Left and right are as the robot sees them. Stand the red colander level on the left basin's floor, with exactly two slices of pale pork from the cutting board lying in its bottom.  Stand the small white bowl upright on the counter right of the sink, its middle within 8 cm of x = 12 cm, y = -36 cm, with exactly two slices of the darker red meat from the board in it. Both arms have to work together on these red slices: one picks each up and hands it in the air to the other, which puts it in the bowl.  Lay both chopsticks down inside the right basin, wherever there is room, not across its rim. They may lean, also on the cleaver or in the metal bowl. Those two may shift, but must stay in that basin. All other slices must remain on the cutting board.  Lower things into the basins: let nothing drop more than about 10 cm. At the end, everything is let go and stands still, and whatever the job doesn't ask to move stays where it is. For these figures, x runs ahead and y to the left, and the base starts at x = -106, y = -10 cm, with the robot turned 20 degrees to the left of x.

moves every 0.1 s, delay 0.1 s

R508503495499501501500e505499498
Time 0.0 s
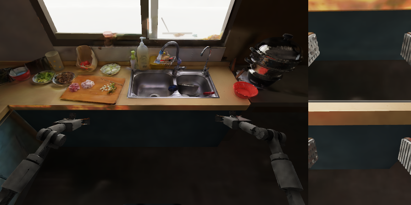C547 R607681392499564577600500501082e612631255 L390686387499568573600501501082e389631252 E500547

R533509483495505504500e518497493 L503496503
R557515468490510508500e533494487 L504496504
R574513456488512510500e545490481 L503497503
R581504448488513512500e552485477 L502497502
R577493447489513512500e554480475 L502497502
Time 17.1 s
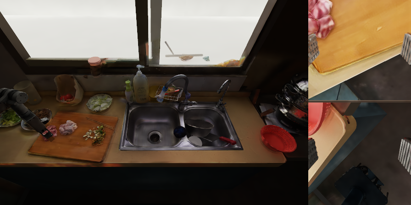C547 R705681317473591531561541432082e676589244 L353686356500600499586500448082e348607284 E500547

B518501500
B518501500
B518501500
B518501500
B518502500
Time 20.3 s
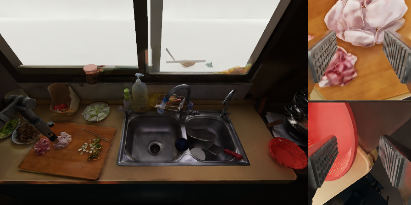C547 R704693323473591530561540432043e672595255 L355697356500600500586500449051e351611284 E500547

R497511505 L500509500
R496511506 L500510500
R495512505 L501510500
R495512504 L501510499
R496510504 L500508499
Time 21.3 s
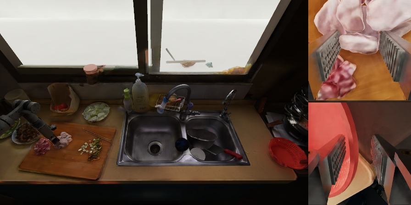C547 R701701326472591530561541432025e669598262 L355703356500600499586500449040e353612284 E500547

R500500500500500500489 L500500499500500500489
R500500500500500500491 L500500500500500500489
R500500500500500500492 L500500500500500500494
R500500499500500500495 L500500501500500500494
L500500500500500500494
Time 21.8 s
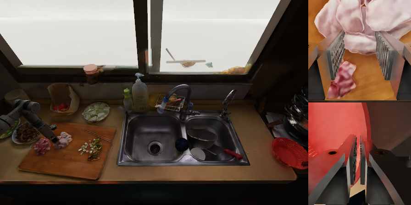C547 R701701326472591530561541432003e669598262 L355703356500600499586500449032e353612284 E500547

R500496500 L500494500500500500504
R500493500 L500490499
R501490499500500500504 L500489500
R500487500 L500490501
R500486500 L499490501
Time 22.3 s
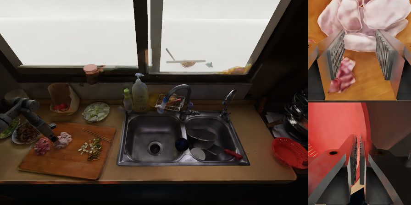C547 R701698326472591530561541432002e670597260 L355700356500600499586500449032e352611284 E500547

R501486499 L499490500
R501486499 L499490500
R501488499 L500491500
R501488499 L500491501
R500487499 L500490500
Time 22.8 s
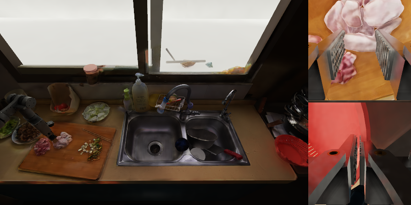C547 R701691326472591530561541432002e672595255 L355695356500600499586500449032e351610284 E500547

R500487499 L500490500
R501489500 L500492500
R501494500 L500496500
hold
hold
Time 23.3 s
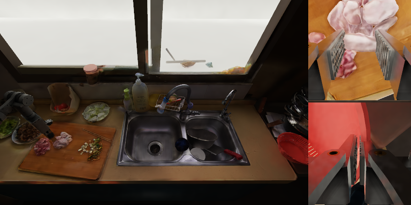C547 R701686326472591530561541432002e674593252 L355691356500600499586500449032e350609284 E500547

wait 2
R494500501 L504499500
R488500502 L508498500500501500500
R486499503 L509498500501502500500
R487499502 L509499500501502500500
R487500502 L509499500500502499500
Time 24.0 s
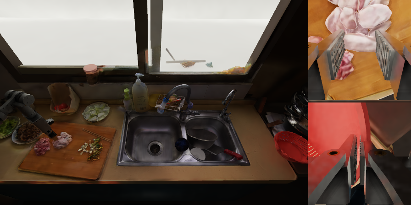C547 R696685328472591530561541432002e673594249 L358690357500600500585500448032e350610284 E500547

R487500502 L509499500
R487499502 L509499500501502500500
R487499502 L510499500
R487500503 L510498500500502499500
R486500503 L509498500
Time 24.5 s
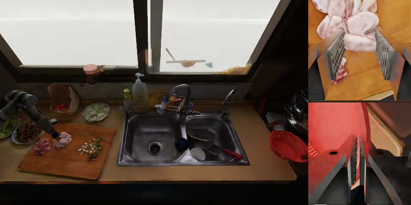C547 R689685329472591530561541432002e672595245 L363689356501600501584500445032e351611284 E500547

R486499502 L509499500501502500500
R487499502 L510499500
R487500502 L509499499500502499500
R487499502 L509499500
R487499502 L509499500501502500500
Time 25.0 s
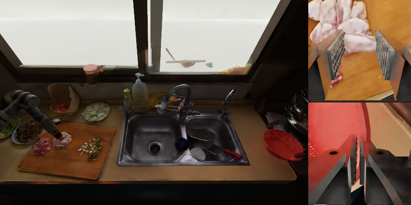C547 R682684330472591530561541432002e671597243 L367689356502600501582499442032e352612284 E500547

R486500503 L510498500
R486500503 L509498499500502499500
R486499503 L509499500
R487499502 L509499500500501500500
R487499502 L510499500501502500500
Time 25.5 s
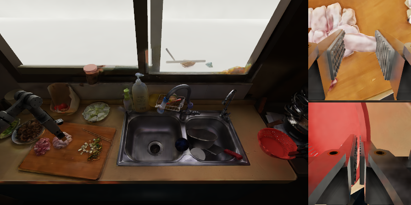C547 R674684332472591530561541432002e669598241 L372688356503600502580499440032e354613283 E500547

R487500503 L510498500
R487500503 L509499499500502499500
R486499503 L509499500
R486499503 L509498500501502499500
R487499502 L510498500
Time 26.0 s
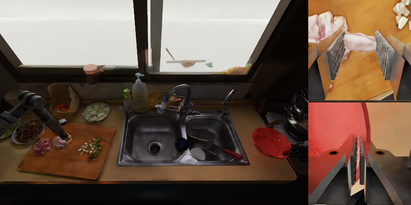C547 R667684333472591530561541432002e668599240 L377687356504600503578499437032e355613284 E500547

R487499502 L509499500500502500500
R486499503 L510499500
R486499503 L509499500501502500500
R487500503 L509499500
R487500503 L509499499500502499500
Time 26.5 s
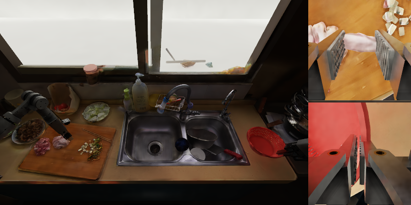C547 R660683334472591530561541432002e667601239 L382687356504600504576499435032e357614284 E500547

R487499503 L510498500
R486499503 L510498500500502499500
R486499503 L510499500
R486499503 L509499500501502500500
R487499503 L509499500
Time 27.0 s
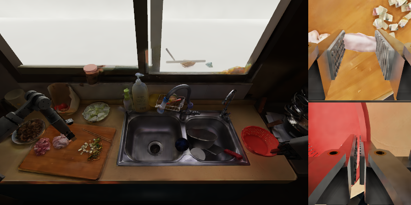C547 R653683335472591529561541432002e665602239 L387686356506600504573498432032e358615285 E500547

R487499503 L509499499500501500500
R487499503 L510498500500502499500
R486499503 L509498501
R486499503 L509499500501502500500
R486499503 L510499500
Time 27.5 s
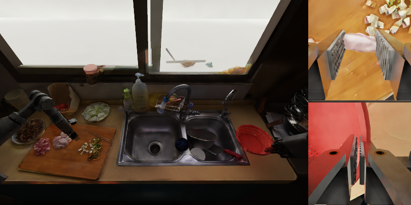C547 R646683337472591530561541432002e664604240 L392685356507600504571498430032e360616285 E500547

R486500503 L509498500501502499500
R487499503 L509498500
R487499503 L509499499500502500500
R486499503 L510499500
R486499503 L510498500501502499500
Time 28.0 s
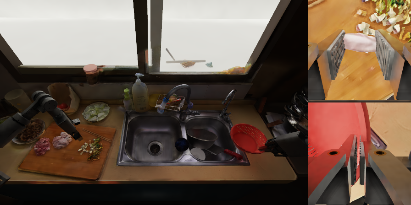C547 R639683338472591530561541432002e662606241 L397685355508600505569498428032e362616285 E500547

R486499503 L510498500
R486499503 L509499499500502500500
R486499503 L509499500
R487499503 L509499500500502499500
R487499503 L510498500
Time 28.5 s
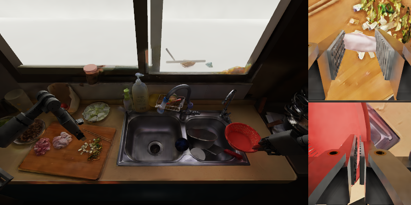C547 R631682340472591530561541432002e660608243 L402684355509599506567498426032e364617286 E500547

R486499503 L509498500501501499500
R486499503 L510498500501502499500
R486499503 L509499500
R486500503 L509499500501502500500
R486500503 L510499500
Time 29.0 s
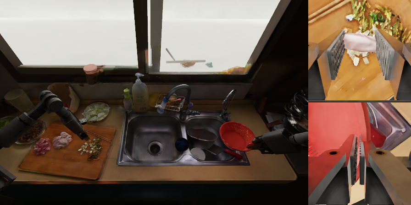C547 R624682341472591530561541432002e658611245 L407683355510599506564498424032e366618287 E500547

R486499502 L509499500500502500500
R486499503 L509498500
R486499503 L510498500501502499500
R486499502 L510498500
R486499502 L509499499500502499500
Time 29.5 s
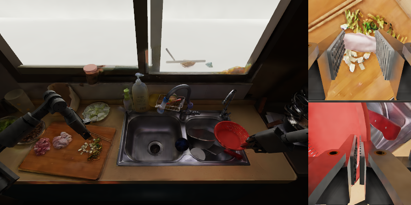C547 R617682342472591530561541432002e655613247 L412682355511599507562499422032e368618288 E500547

R486499502 L509499500
R486499502 L509498500500502500500
R486499503 L510498500
R486500502 L510499500501502499500
R486500502 L510499500
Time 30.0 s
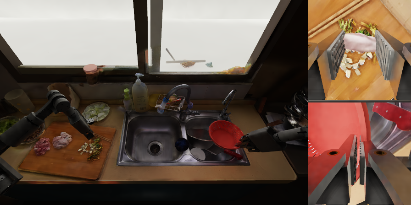C547 R609682343472591530561541432003e652616249 L417682355512599507559498419032e370618289 E500547

R486499502 L509499500501502500500
R486499502 L509498500
R485499502 L509498499500502499500
R486500502 L510498500
R486500502 L509499500500502500500
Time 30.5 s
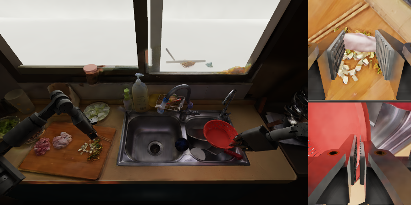C547 R602682344472591530561541432003e648618251 L422681355514599508557499418032e372619290 E500547

R486499501 L509499500
R486499501 L510498500501502499500
R486499501 L510498500
R485500502 L509499500500501500500
R485500501 L510499500500502500500
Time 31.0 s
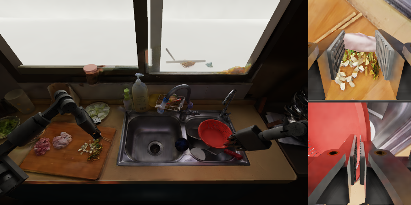C547 R595682344472591529561541432003e644621254 L427680355515599508554499416032e375619291 E500547

R486499501 L510498500501502499500
R486500501 L509499500
R486500501 L508499500500502500500
R485499501e496501506 L509498500
R485499501e496501506 L510498500501502499500
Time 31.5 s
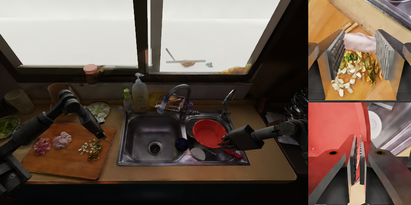C547 R587682345472591529561541432003e639623256 L432679355516598509551499414032e377619292 E500547

R486500501 L510498500
R486500501 L509499499500502500500
R485500500 L509499500
R486500500 L509499500501502499500
R486499501 L510498500
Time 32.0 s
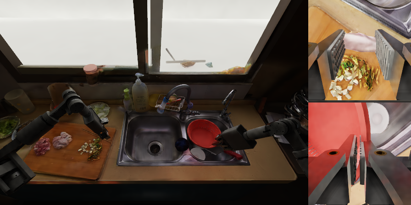C547 R580682345472591529561541432003e636625258 L437679355517598509549499413032e380619293 E500547

R485499500 L509499499500502500500
R485500500 L509499499
R486501500 L509498500501502500500
R486500500e496501506 L510498500
R485500500e496501507 L510499500500502499500
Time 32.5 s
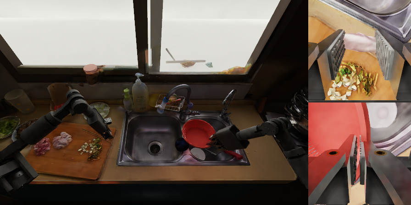C547 R572682345472591529561541432003e631627260 L442678355518598509546500411032e382620294 E500547

R486500500 L510498500
R486500500 L509498500501501500500
R486500500 L509498500501502499500
R486500500 L509499500
R485500499 L509499500501502500500
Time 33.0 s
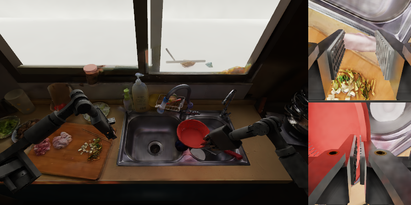C547 R565682345472591530561541432003e627628262 L446677355519598509543500410032e385619295 E500547

R485500499 L510498500
R485500500 L510498500500502499500
R486500500e496500507 L510498500
R486500499e497500507 L509499500501502500500
R486500499 L509498500e500496505
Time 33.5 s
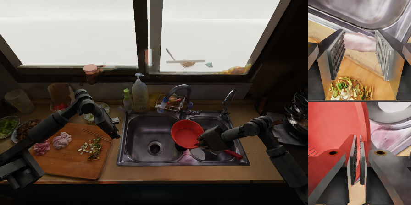C547 R557683344472591529561541432003e621629264 L451676355521597510540501408032e387619297 E500547

R486500499 L509498499500502499500e499496506
R485500499 L509499500
R485500499 L509498500501502500500
R486500499 L510498500
R486500499 L509499500500502499500
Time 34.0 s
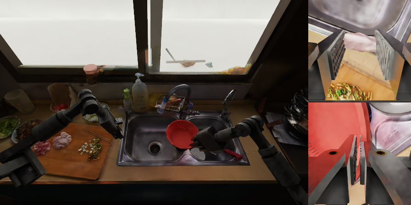C547 R550683344472591530561541432003e617630266 L456676355521597510537501407032e389618299 E500547

R486500499e495499507 L510498500
R485500500e496499508 L509498500501502500500
R486500500 L510498500e499495506
R486500499 L509499500500502499500e498495507
R485500499 L508498500
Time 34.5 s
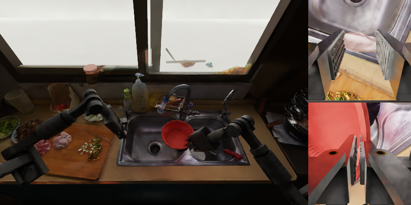C547 R543683343472591530561540432003e613630268 L462675354523597510533501406032e391617301 E500547

R485500499 L509498500501501500500
R486500499 L509498500501502500500
R486500499e497498509 L509499499
R486500499e498498511 L510499500501502499500
R486500500 L510498500e499495507
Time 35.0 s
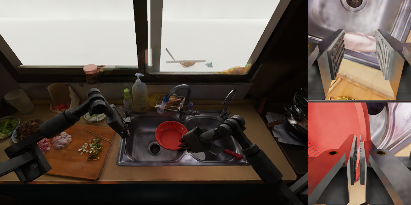C547 R535683342472591529561541432003e608630270 L466674355524597510531502405032e393616302 E500547

R486500500 L509498500500502500500e499493509
R485500499 L508498501
R485501499e496497511 L509498500501502499500
R486500499e499496513 L509499499
R486499500 L509500499500502500500
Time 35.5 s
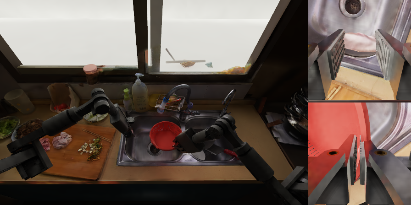C547 R527684342472591529561541432003e604630273 L471673355525596510528503404032e394615305 E500547

R486500500 L509500500e501494507
R486500499 L509499501501502499500e500494507
R485500498e497496512 L509499500501503499500
R485500499e498495515 L509500499
R486500500 L509500500501502500500
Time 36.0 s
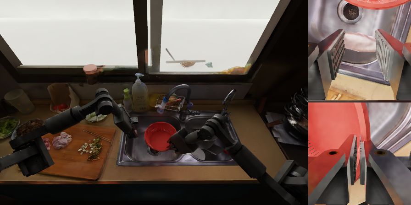C547 R520684341472591529561540432003e600629277 L476673355527596510525503403032e396613307 E500547

R487500500 L509500500
R486500499 L508502500500502500500e500495506
R486500499e495495513 L508504500500502499500e499494506
R485500499e497494516 L507505500
R486500500 L506505500501502500500
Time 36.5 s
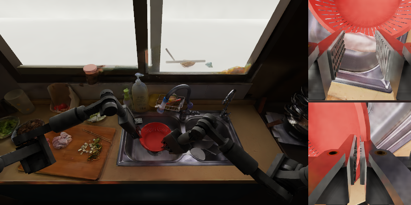C547 R512685341472591529561540432003e597628281 L481674354528595510521504402032e397612309 E500547

R486500499 L507505500
R486500499 L507505500
R485500499e494494513 L505506499e499496504
R486500499e495493516 L503508499e497496504
R487500500 L501509500
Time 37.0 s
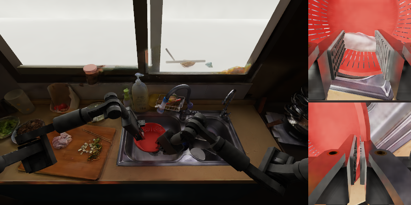C547 R505685340472591529561540432003e592626286 L485678354529595510519504402032e399611309 E500547

R487500500 L501508500
R488500499 L502508500
R489500499e496493513 L502507500
R490500500e498492516 L501506499
R491499501 L501505499e496496504
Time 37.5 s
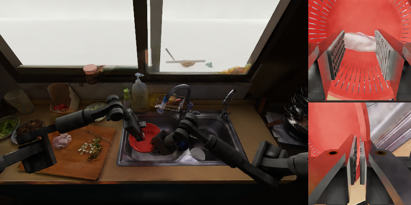C547 R499685340472591529561540432003e589624289 L485681355529595510520505402032e399611309 E500547

R493500500 L501505500e496495505
R494500500 L499505501
R495500499e500493513 L500506500
R496500500e502492516 L500506500
R498500501 L500503500
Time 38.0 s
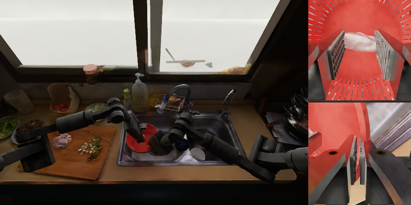C547 R495685339472591529561540432003e587622293 L486684355529595510520504402032e399611310 E500547

L500503500
L500504500e496497503
Re503494511 L500504499e496496504
Re504493513 L499504500
L500503500
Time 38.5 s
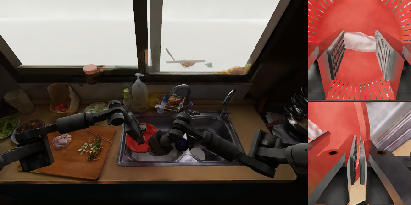C547 R495685340472591529561541432003e588620297 L486687354529595510519504402032e398610310 E500547

L499503500
L500504500
Re502495509 L500504500
Re502493510 L500504500
L500503500e497497503
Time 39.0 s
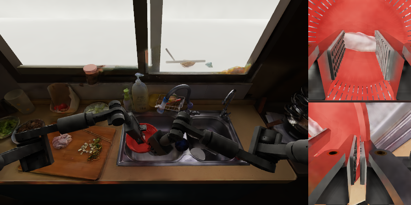C547 R495685340472591529561541432003e589619299 L486688355529595510520505402032e398610310 E500547

L500503500e496496504
L499504500
L499503500
Re501495507
Re501495507
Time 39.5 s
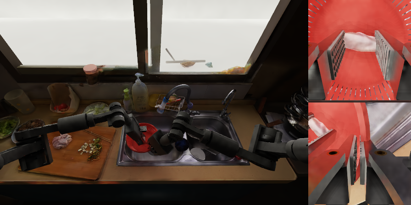C547 R495685340472591529561541432003e589618301 L486690354529595510519505402032e398610311 E500547

hold
hold
hold
L501499501500501500515
L501498502500501500515
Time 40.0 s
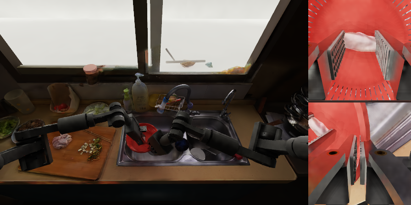C547 R495685340472591529561541432003e590617302 L486690354529595510519504402033e398610311 E500547

L501498502500500500512
hold
L500494500
L500488500
L500486500
